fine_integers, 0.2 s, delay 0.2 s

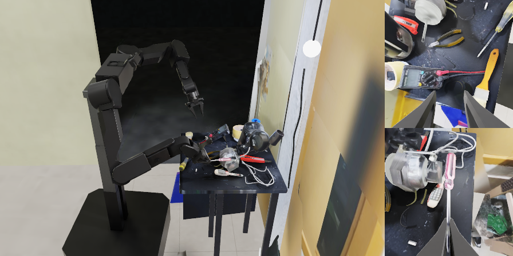R 481 -205 135, 69 19 -70, 27 -96 1, 3. L 402 137 180, 38 -39 -84, -91 -34 -25, 36. Camera 551 -1548 1251, -9 82 -56, 99 11 0
48098,-20452,13527,-27850,-3941,-11698,314,40197,13736,18038,23506,-17496,8492,3636

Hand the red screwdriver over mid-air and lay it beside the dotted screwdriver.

50378,-22015,8505,-28511,-2077,-11748,0,40207,13743,18034,23509,-17495,8493,3810
